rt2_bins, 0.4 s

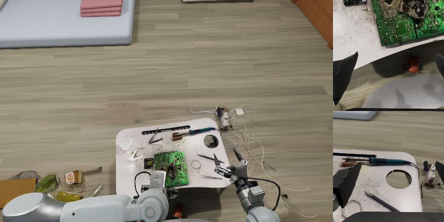R 420 -203 418, 95 17 -26, 18 -98 2, 92. L 296 91 348, 34 -6 -94, -16 -99 0, 92. Camera 133 72 1219, 55 -3 -84, -5 -100 0

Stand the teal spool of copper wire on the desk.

0 128 128 128 128 128 128 0 106 103 110 130 148 132 0
